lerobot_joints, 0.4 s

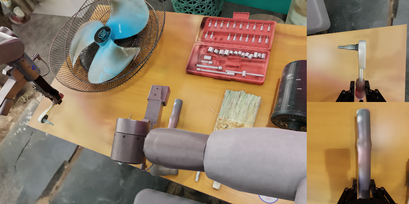R joints 64 13 -106 -93 137 -2 -73, 336 22 29, 25 2 -97, -1 -100 -2, 26. L joints -93 51 132 -64 83 -63 12, 405 436 64, -13 3 -99, 20 98 1, 20. Camera 179 -178 714, 36 35 -87, 26 -93 -27
{"right_j1.pos": 64.5, "right_j2.pos": 12.8, "right_j3.pos": -105.8, "right_j4.pos": -93.5, "right_j5.pos": 136.7, "right_j6.pos": -2.3, "right_j7.pos": -73.0, "right_grip.pos": 37, "left_j1.pos": -92.7, "left_j2.pos": 50.7, "left_j3.pos": 131.6, "left_j4.pos": -64.2, "left_j5.pos": 83.1, "left_j6.pos": -62.9, "left_j7.pos": 12.3, "left_grip.pos": 28}

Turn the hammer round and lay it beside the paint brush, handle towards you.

{"right_j1.pos": 67.1, "right_j2.pos": 14.3, "right_j3.pos": -101.8, "right_j4.pos": -98.3, "right_j5.pos": 138.4, "right_j6.pos": -1.7, "right_j7.pos": -77.5, "right_grip.pos": 0, "left_j1.pos": -92.7, "left_j2.pos": 50.7, "left_j3.pos": 131.6, "left_j4.pos": -64.2, "left_j5.pos": 83.1, "left_j6.pos": -62.9, "left_j7.pos": 12.3, "left_grip.pos": 0}
